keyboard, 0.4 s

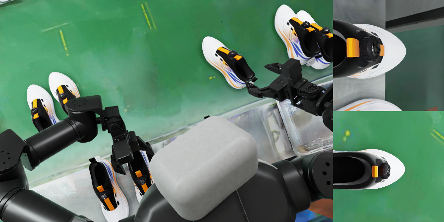R 325 996 294, -46 71 54, 77 1 64, 92. L -100 1030 -59, 26 69 -68, -94 1 -34, 92. Camera 1113, 0 99 15, 100 0 0

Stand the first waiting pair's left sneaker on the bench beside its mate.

R> a10 f15 w13 j1 L> r1 x1
